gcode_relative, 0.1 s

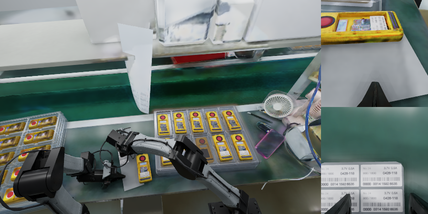R 334 141 25, 45 12 -88, 22 -97 -2, 59. L 191 176 14, 2 -90 -44, -100 -4 3, 0. Camera -104 -10 847, 65 -4 -76, -9 -100 -3

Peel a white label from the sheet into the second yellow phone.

T1 G91 G1 X0.3 Y-0.3 Z-0.7 A0.0 B0.0 C0.0 S59.2
T2 G91 G1 X0.5 Y0.5 Z0.0 A0.0 B0.1 C0.3 S0.0
